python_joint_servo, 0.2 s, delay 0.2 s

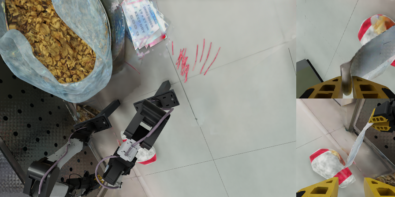R joints 126 60 30 -4 -5 -18, -205 68 518, -56 62 -55, 62 75 20, 26. L joints 146 86 40 -23 -37 32, -299 268 432, -58 -35 -73, 63 38 -68, 8. Camera 256 -500 1303, -22 33 -92, -40 -89 -23
right.servo_j([2.192, 1.045, 0.520, -0.066, -0.094, -0.319])
right.gripper.move(0.026)
left.servo_j([2.544, 1.501, 0.705, -0.406, -0.653, 0.561])
left.gripper.move(0.008)

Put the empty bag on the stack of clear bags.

right.gripper.move(0.025)
left.servo_j([2.609, 1.217, 0.533, -0.287, -0.983, 0.717])
left.gripper.move(0.000)
